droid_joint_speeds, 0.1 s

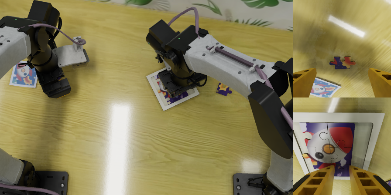R joints 42 113 77 -57 0 14, 259 -78 20, -4 -2 -100, 45 -89 0, 22. L joints -11 100 62 -53 1 55, 288 255 33, -1 0 -100, -91 -41 1, 84. Camera -6 -9 857, 27 2 -96, 1 -100 -2

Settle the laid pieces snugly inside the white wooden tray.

[0.00, 0.00, 0.01, -0.03, -0.03, 0.02, 0.77, 0.00, 0.00, 0.00, 0.00, 0.00, 0.00, 0.11]
